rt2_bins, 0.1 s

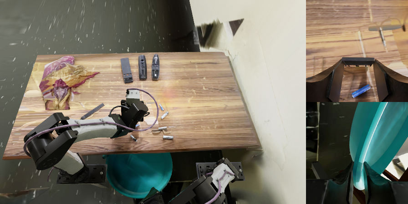R -69 -5 -110, 53 37 -77, 72 29 63, 15. L 287 85 63, 83 -5 -56, -7 -100 0, 51. Camera -124 14 876, 49 -3 -87, -2 -100 2

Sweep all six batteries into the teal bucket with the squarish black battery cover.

0 128 128 128 128 128 128 254 128 128 128 128 128 127 224
